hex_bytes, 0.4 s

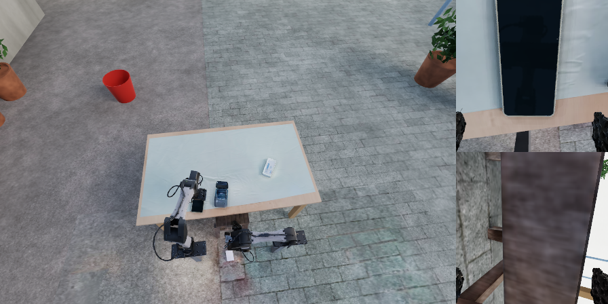R 53 1667 379, -24 36 90, -7 -93 36, 93. L -201 1274 465, 1 99 10, 100 0 -6, 93. Camera 1910, 0 85 53, 100 0 0

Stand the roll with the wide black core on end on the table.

8596A55BD92093F5BC00F800800800800800800000
